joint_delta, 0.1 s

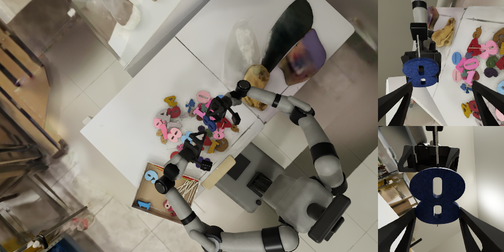R joints -38 31 -34 -73 -16 -68 0, 514 -34 270, 17 93 33, 25 -36 90, 62. L joints -59 41 -41 -74 21 -66 -74, 475 51 285, -12 -84 -53, -25 54 -80, 86. Camera 517 95 1366, 3 -5 -100, -78 -63 0

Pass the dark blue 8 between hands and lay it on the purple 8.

R519491516488506504487459 L503476507533533490477501
